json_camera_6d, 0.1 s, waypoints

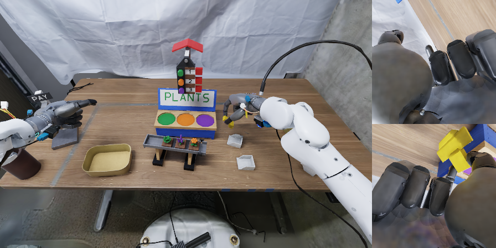R 161 -21 699, -14 64 76, -16 74 -65, 20, tips -67 -150 218, -67 -179 219, -31 -144 124, -10 -148 122, 4 -150 110. L -334 -68 623, 83 -17 52, -53 1 85, 44, tips -56 134 228, -53 190 229, -23 144 133, -4 147 129, 10 155 118. Camera 612, -1 -69 -73
{"right": {"position": [0.161, -0.021, 0.699], "rotation": [0.977, 0.214, 0.005, -0.158, 0.741, -0.653], "gripper": 0.020, "thumb": [-0.067, -0.150, 0.218], "index": [-0.067, -0.179, 0.219], "middle": [-0.031, -0.144, 0.124], "ring": [-0.010, -0.148, 0.122], "little": [0.004, -0.150, 0.110]}, "left": {"position": [-0.334, -0.068, 0.623], "rotation": [0.155, 0.985, 0.082, -0.528, 0.013, 0.849], "gripper": 0.044, "thumb": [-0.056, 0.134, 0.228], "index": [-0.053, 0.190, 0.229], "middle": [-0.023, 0.144, 0.133], "ring": [-0.004, 0.147, 0.129], "little": [0.010, 0.155, 0.118]}}

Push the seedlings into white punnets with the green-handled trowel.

{"right": {"position": [0.181, -0.025, 0.731], "rotation": [0.987, 0.108, -0.118, -0.159, 0.742, -0.651], "gripper": 0.006, "thumb": [-0.067, -0.150, 0.218], "index": [-0.067, -0.180, 0.219], "middle": [-0.031, -0.144, 0.124], "ring": [-0.010, -0.148, 0.122], "little": [0.004, -0.150, 0.110]}, "left": {"position": [-0.374, -0.039, 0.596], "rotation": [0.163, 0.971, 0.177, -0.635, -0.034, 0.772], "gripper": 0.044, "thumb": [-0.056, 0.134, 0.228], "index": [-0.053, 0.190, 0.229], "middle": [-0.023, 0.143, 0.133], "ring": [-0.004, 0.147, 0.129], "little": [0.010, 0.155, 0.118]}}
